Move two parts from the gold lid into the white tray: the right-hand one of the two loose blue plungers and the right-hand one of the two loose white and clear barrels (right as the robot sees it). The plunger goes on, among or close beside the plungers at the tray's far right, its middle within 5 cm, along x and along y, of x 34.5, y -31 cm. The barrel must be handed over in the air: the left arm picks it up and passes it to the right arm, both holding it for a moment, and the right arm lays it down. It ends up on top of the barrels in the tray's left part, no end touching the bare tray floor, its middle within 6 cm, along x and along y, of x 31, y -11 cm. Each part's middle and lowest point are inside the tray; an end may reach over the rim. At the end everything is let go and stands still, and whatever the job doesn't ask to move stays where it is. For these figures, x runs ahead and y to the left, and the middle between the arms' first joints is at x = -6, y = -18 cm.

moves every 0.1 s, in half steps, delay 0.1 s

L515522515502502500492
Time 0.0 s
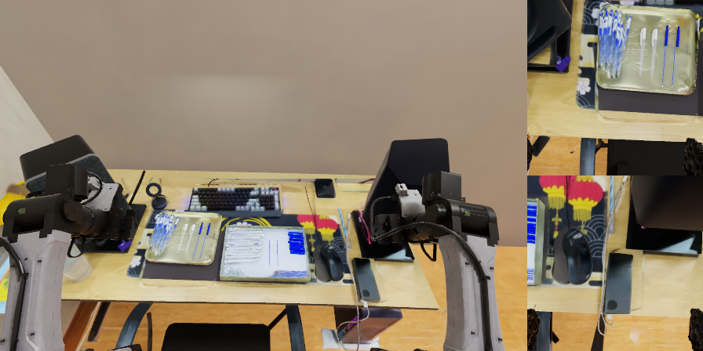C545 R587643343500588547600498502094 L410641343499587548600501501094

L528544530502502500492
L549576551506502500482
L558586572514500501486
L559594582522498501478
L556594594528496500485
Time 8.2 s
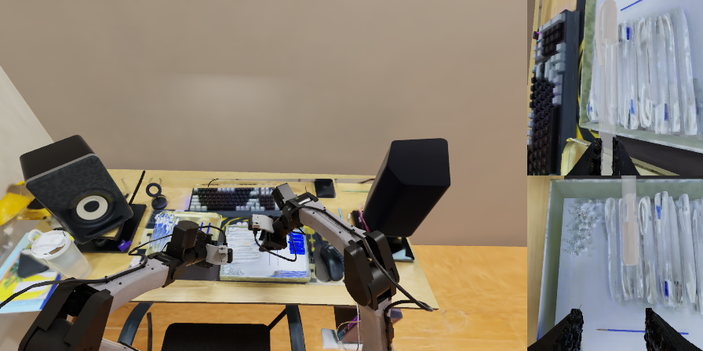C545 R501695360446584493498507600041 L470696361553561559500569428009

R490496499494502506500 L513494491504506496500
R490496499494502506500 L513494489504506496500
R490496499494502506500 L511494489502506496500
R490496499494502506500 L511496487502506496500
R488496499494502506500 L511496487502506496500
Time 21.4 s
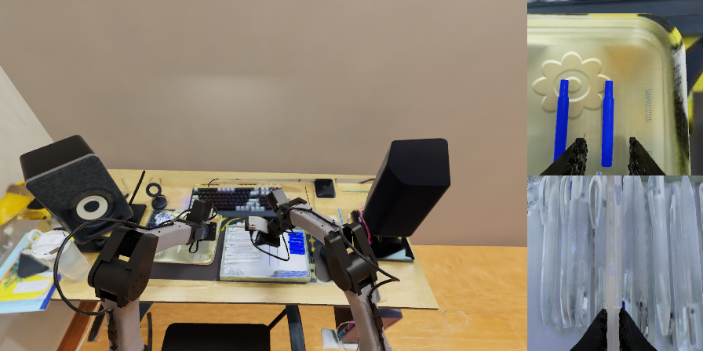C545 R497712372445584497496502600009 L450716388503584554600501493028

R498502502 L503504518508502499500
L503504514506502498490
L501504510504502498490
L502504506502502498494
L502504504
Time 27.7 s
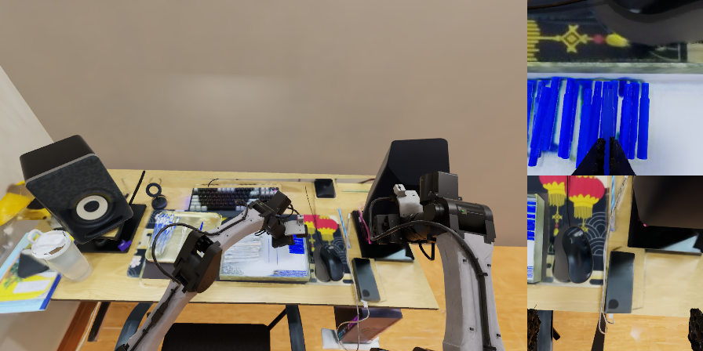C545 R586645344500589545600499503093 L532713372555583500498501400006

R502490498 L504490498
R502494498 L504490498
R502494498 L504490498
R502494498 L502492498
R502494498 L500496498
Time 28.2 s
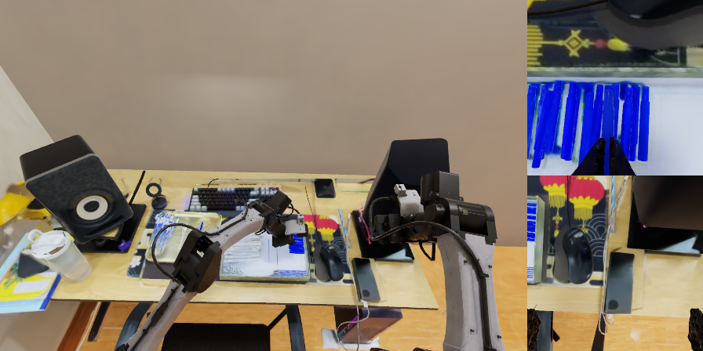C545 R586644344500589546600499503093 L533712372556583500498502400006

R502494498
R502494498 L496502498
R502496500 L494504496
R502496500 L496510498
L496518500
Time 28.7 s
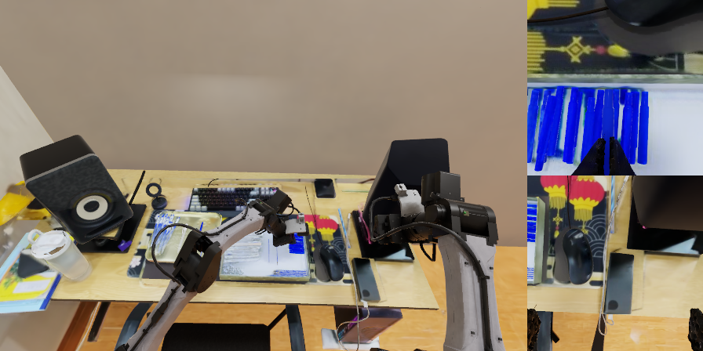C545 R586643343500588547600498503093 L533711372557582500498501400006

L496520500
L498518500
L498510502500500500523
L500504502500500500523
L500502502500500500518
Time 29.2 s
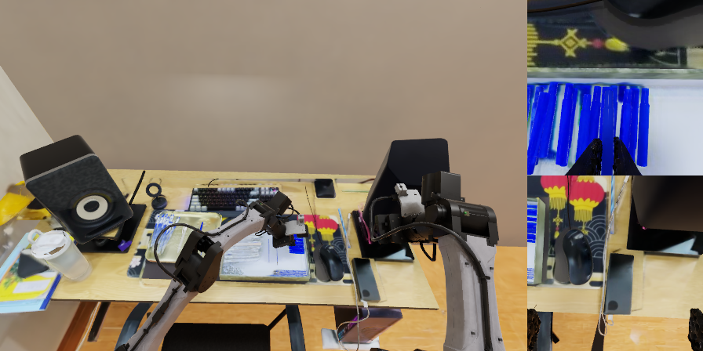C545 R586643343500588547600498503093 L533713372556583499498500400027

hold
hold
hold
L496480502500500500506
L496458500500500500506
L480416495500500500522
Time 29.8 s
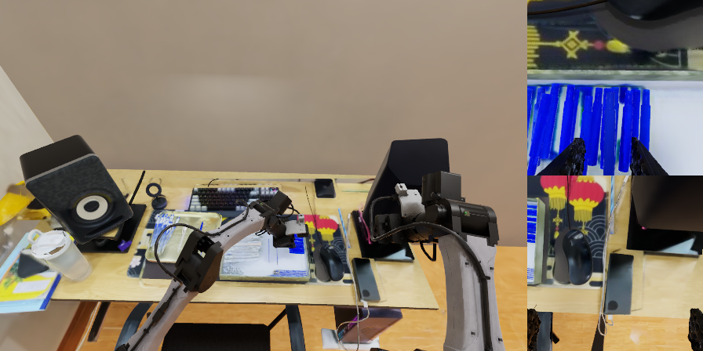C545 R586643343500588547600498503093 L533712372557582499498500400032

L463382486500500500519
L432360474500500500530
L408326466504500498521
L386316459508502495532
L375334450508504495521
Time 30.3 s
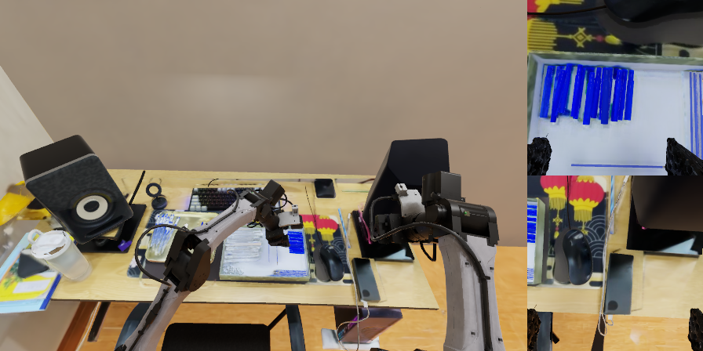C545 R587643343500588547600498503093 L524696371556583499501498400077

L365374441504506498513
L362404435502508502500
L378428438502508502500
L396438439502510502500
L440468460502510500500
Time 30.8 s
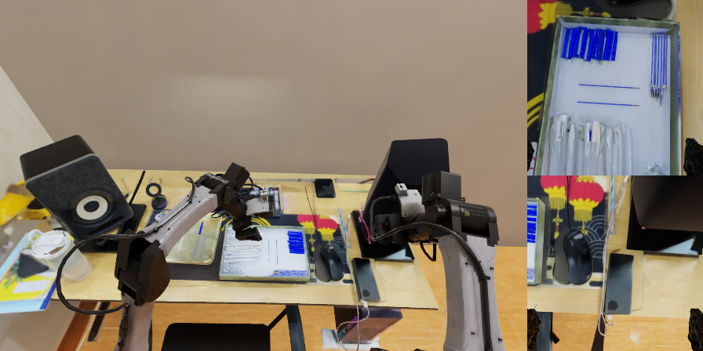C545 R587643343500588547600498503093 L499675365557582502503500400094

L475498476500510500500
L495510482498510502500
L497508482498508502500
L497508482498506502500
L497508484498506502500
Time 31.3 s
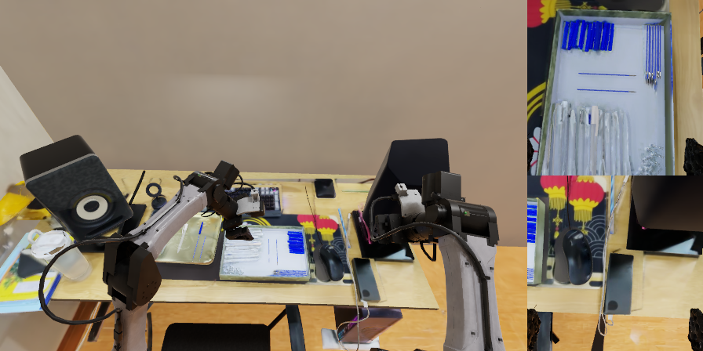C545 R587643343500588547600498503093 L495672364558582501501501400094

L497508484498506502500
L497508482498506502500
L497508482498506502500
L497508482498506502500
L497508482498506502500
L497508482498506502500
L497508482496506502500
L497504484
L499500488
L499500492
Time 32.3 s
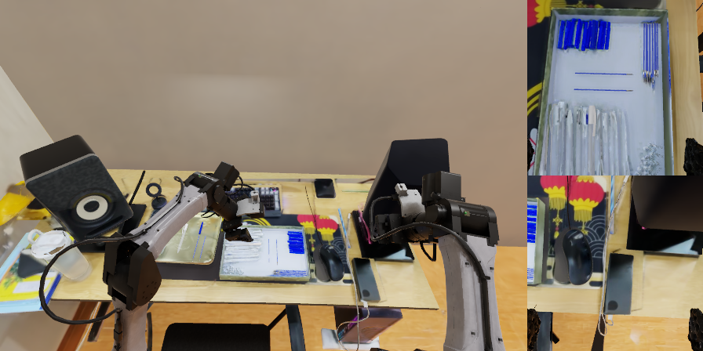C545 R587643343500588547600498503093 L495673363558582500499501400094

L499500492
L499500492
L499500492
L499500492
L499500492
L498500494
L498498494
L500498496
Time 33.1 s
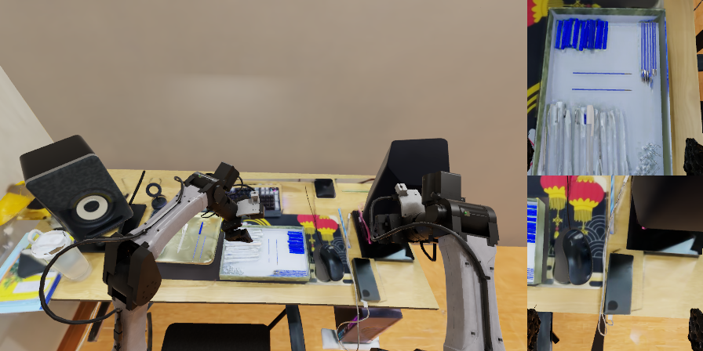C545 R587643343500588547600498503093 L494673362557582499498500400094

L500498496
hold
hold
L500496498
L500494498
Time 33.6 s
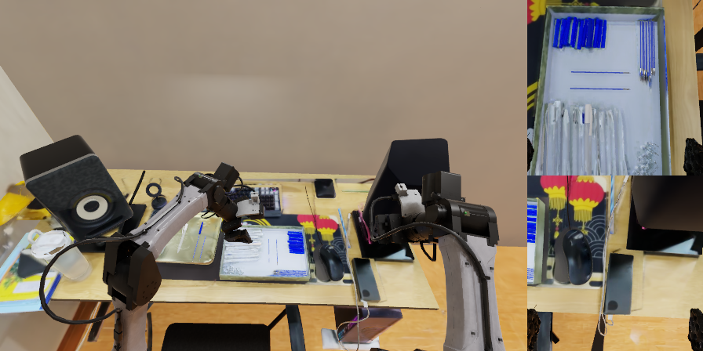C545 R587643343500588547600498503094 L494674362557582499498500400094

L500494498
L502494498
L502494498
L500494498
L500494500
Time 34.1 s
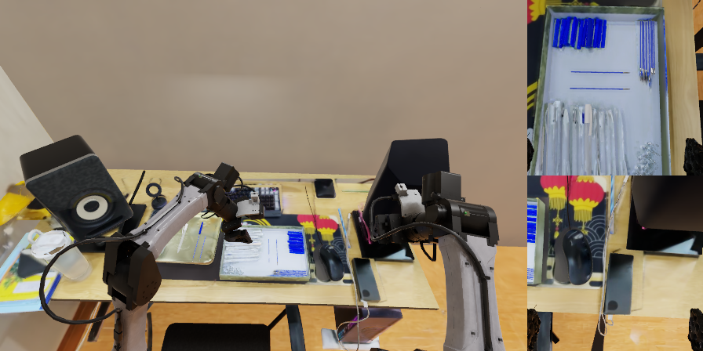C545 R587643343500588547600498503094 L494674362557582499498500400094

L500494500
L502494498
L502494498
L502494498
L500494500
